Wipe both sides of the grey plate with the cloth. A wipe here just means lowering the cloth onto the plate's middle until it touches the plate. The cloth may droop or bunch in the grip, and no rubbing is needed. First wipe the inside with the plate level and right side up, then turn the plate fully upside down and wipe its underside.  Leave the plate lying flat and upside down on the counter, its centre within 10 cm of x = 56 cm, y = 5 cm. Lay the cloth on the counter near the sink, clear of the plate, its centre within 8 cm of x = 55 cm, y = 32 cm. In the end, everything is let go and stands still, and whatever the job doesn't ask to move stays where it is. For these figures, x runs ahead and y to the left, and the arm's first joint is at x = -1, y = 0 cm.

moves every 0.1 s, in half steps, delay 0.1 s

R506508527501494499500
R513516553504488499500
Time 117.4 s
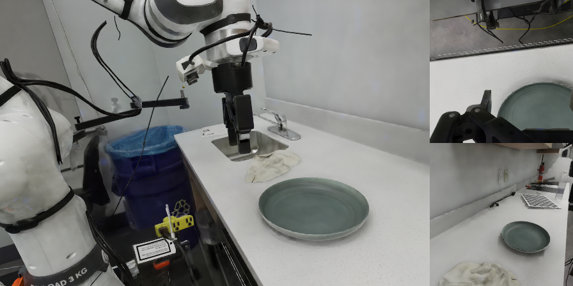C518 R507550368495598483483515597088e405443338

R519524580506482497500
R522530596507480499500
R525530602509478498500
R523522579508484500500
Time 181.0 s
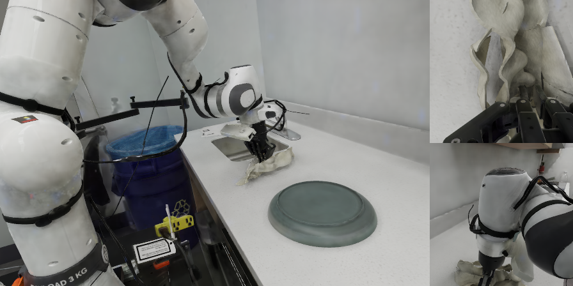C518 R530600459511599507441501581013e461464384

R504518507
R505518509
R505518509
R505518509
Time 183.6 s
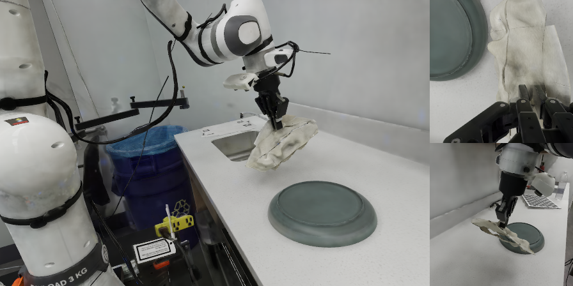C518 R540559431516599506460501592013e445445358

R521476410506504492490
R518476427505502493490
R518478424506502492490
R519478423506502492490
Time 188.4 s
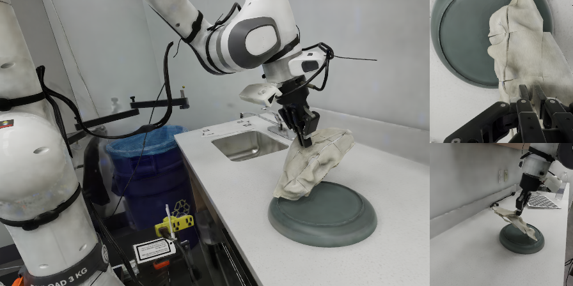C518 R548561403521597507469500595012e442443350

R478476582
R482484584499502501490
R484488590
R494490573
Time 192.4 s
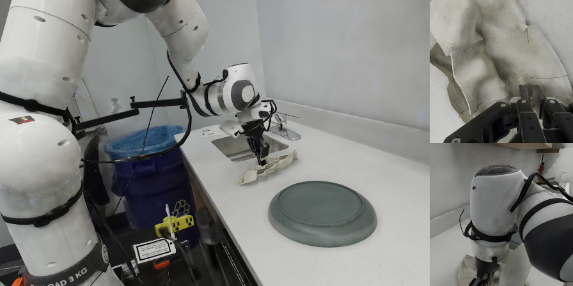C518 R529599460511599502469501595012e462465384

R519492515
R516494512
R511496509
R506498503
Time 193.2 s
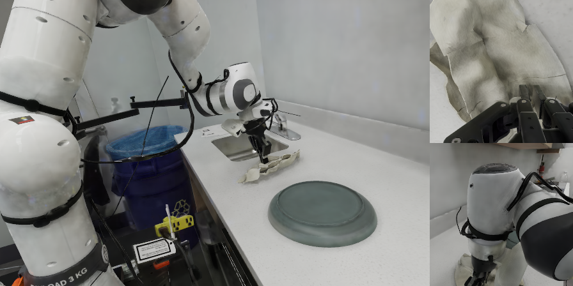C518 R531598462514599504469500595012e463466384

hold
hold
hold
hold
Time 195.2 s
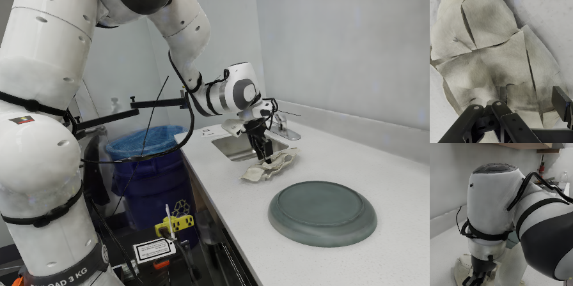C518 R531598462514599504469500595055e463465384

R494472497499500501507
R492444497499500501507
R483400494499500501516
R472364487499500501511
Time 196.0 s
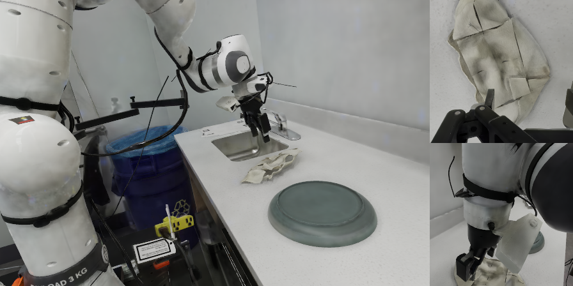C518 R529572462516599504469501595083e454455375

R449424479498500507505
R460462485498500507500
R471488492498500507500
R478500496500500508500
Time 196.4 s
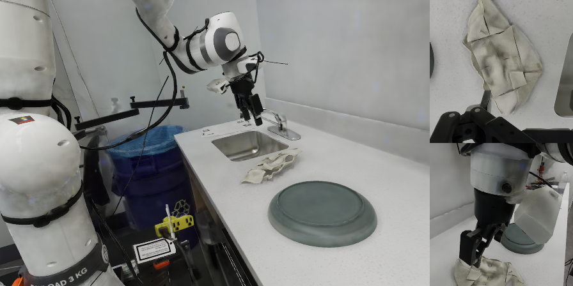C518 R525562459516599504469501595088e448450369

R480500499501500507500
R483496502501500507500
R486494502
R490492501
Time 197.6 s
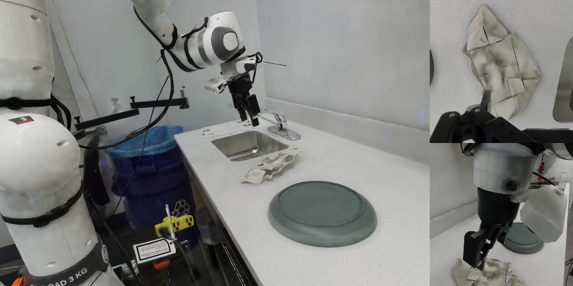C518 R522562459513599504469500595088e448449369

hold
hold
hold
hold
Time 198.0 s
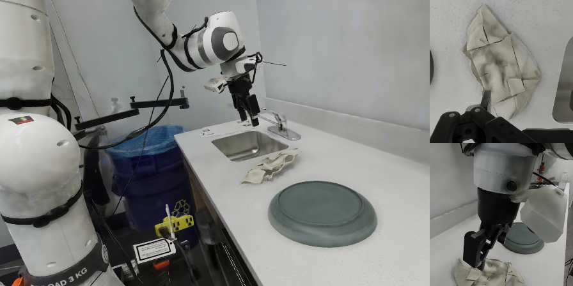C518 R522562459513599504469500595088e448449369

hold
hold
hold
hold
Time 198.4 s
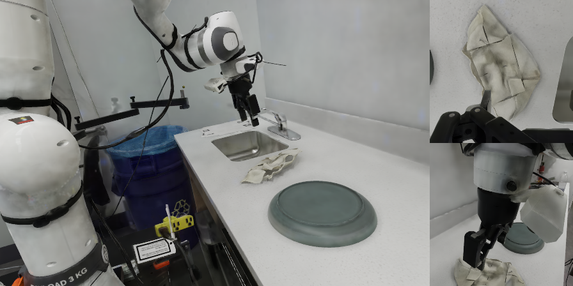C518 R522562459513599504469500595088e448449369

hold
hold
hold
hold
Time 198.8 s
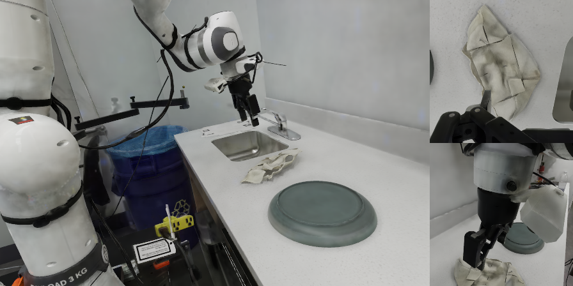C518 R522562459513599504469500595088e448449369

done
